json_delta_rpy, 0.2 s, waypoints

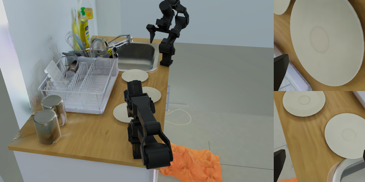R 38 -261 193, 20 66 -73, 96 -29 0, 86. L 82 207 49, 29 -64 -71, -30 65 -70, 86. Camera -149 1124 794, 18 -81 -55, -98 -22 0

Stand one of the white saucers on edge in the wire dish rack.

{"right": {"position": {"x": 0.0, "y": 0.0, "z": -0.1}, "rotation": {"roll": -0.1, "pitch": 0.0, "yaw": 0.0}}, "left": {"position": {"x": 2.2, "y": -6.1, "z": -3.7}, "rotation": {"roll": -2.2, "pitch": -0.9, "yaw": 0.0}}}
